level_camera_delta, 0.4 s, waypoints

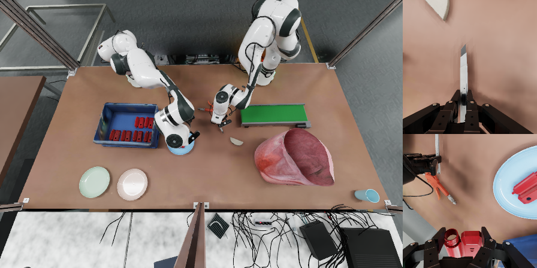R -101 851 398, 4 79 61, -71 45 -54, 66. L 113 1025 462, 3 100 1, -92 3 -40, 14. Camera 1056, -1 94 34, 100 2 0

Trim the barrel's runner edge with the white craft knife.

R500500500500500500460 L490514490499498504486
